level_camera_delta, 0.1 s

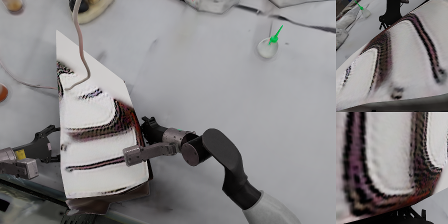R -22 822 276, -59 69 41, -19 -62 76, 0. L -261 818 228, 69 55 47, 17 51 -84, 71. Camera 875, 7 92 38, 100 -7 0

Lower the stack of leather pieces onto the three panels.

R497501496499499501500 L501503496498501500499
